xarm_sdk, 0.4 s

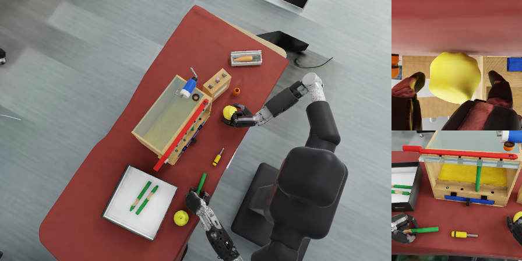R 353 -253 36, 93 -21 -31, 21 98 -1, 82, tips 20 -13 140, 25 92 144, 4 36 87, -12 31 84, -31 30 83. L 335 137 12, 13 -64 -76, 99 6 13, 13, tips 14 25 139, 12 62 144, 15 37 84, 30 31 80, 47 27 75. Camera 324 192 1409, 10 -21 -97, -91 -42 0
right.set_servo_cartesian([353.0, -253.3, 36.1, -178.7, 71.8, 168.9])
right.set_gripper_position(684)
right.move_thumb(19.9, -13.3, 139.5)
right.move_index(24.9, 91.9, 144.5)
right.move_middle(4.2, 36.0, 87.4)
right.move_ring(-12.2, 30.9, 84.3)
right.move_little(-30.7, 30.2, 82.5)
left.set_servo_cartesian([334.6, 136.7, 12.3, 170.6, 39.9, 87.4])
left.set_gripper_position(110)
left.move_thumb(13.7, 24.7, 139.1)
left.move_index(12.3, 62.4, 143.9)
left.move_middle(14.5, 37.0, 84.0)
left.move_ring(29.7, 30.7, 79.9)
left.move_little(46.6, 26.9, 74.9)

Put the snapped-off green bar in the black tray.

right.set_servo_cartesian([326.0, -247.0, 56.9, -183.0, 71.4, 164.7])
right.set_gripper_position(732)
left.set_servo_cartesian([333.7, 135.9, 37.5, 170.9, 39.4, 87.5])
left.set_gripper_position(0)
